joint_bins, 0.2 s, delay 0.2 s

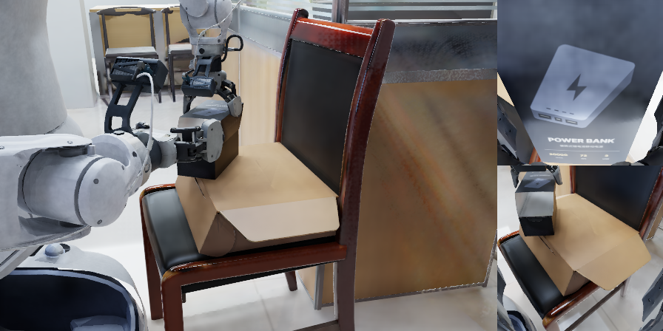R joints -111 -48 72 -114 -69 -35 -8, 314 -46 315, 43 90 -3, 90 -43 0, 126. L joints -18 -42 65 -101 60 -33 -8, 348 330 223, 0 -8 -100, -94 33 -3, 125. Camera 369 -723 532, 6 92 -38, 100 -7 -1

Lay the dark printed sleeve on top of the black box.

128 128 128 128 128 128 128 255 112 135 130 120 127 118 126 255
